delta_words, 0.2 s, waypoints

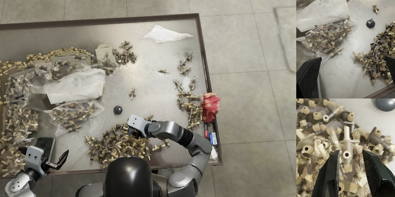R -77 946 172, -65 74 16, 36 11 93, 27. L -327 780 79, 28 60 75, 95 -3 -33, 82. Camera 985, -1 95 31, 100 1 0

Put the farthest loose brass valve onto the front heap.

R up 18 away 3 cw 1 open 1 L right 0 tipaway 0
